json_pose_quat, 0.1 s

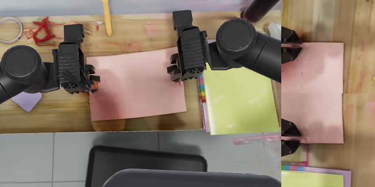R 372 -51 31, 0 -1 -100, 24 -97 1, 9. L 299 221 30, 0 -1 -100, 24 -97 0, 9. Camera 156 45 846, 18 2 -98, 14 -99 0
{"right": {"position": [0.372, -0.051, 0.031], "rotation": [0.004, 0.993, 0.121, -0.001], "gripper": 0.009}, "left": {"position": [0.299, 0.221, 0.030], "rotation": [0.002, 0.993, 0.122, -0.002], "gripper": 0.009}}

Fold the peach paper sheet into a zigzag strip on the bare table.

{"right": {"position": [0.373, -0.048, 0.043], "rotation": [0.004, 0.993, 0.118, 0.002], "gripper": 0.000}, "left": {"position": [0.302, 0.219, 0.042], "rotation": [0.003, 0.992, 0.123, 0.001], "gripper": 0.000}}
